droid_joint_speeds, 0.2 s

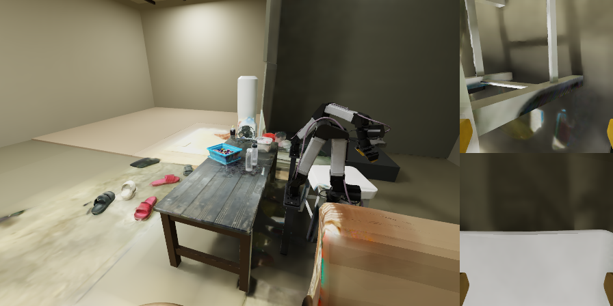R joints 140 125 116 -65 -20 -49, -410 -40 550, -42 -10 -90, -20 98 -2, 94. L joints 175 105 23 -1 -34 -7, -218 233 350, -16 -55 -82, -12 83 -54, 93. Camera 46 1212 1025, 29 -87 -39, -95 -32 0

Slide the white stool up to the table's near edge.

[0.00, 0.00, 0.00, 0.00, 0.00, 0.00, 0.00, -0.01, 0.01, 0.01, 0.00, 0.00, 0.00, 0.00]
